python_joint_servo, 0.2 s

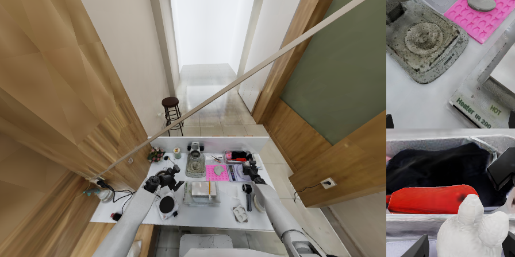R joints -3 -14 2 55 -14 7 5, 615 -372 64, 91 -2 -42, -2 -100 1, 58. L joints -15 31 -10 -106 -2 32 41, 451 187 231, 44 -54 -71, -78 -63 0, 89. Torso joints -41. Base. Camera 160 58 978, 71 3 -70, 0 -100 -4
right.servo_j([-0.047, -0.248, 0.034, 0.960, -0.238, 0.119, 0.094])
right.gripper.move(0.058)
left.servo_j([-0.261, 0.540, -0.180, -1.857, -0.031, 0.552, 0.708])
left.gripper.move(0.089)
torso.move(-0.041)
base.move(0.000, 0.000, 0.000)

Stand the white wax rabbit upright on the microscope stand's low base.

right.gripper.move(0.046)
left.gripper.move(0.090)
